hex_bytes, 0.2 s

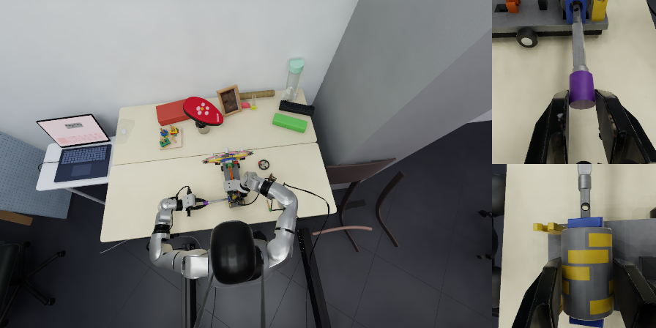R -66 941 210, -45 84 -31, -19 25 95, 36. L -215 936 180, 82 54 17, 20 1 -98, 19. Camera 994, -2 93 38, 100 2 0

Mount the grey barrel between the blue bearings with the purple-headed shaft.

800800800800800800FFF8247FE83A800800800FFF
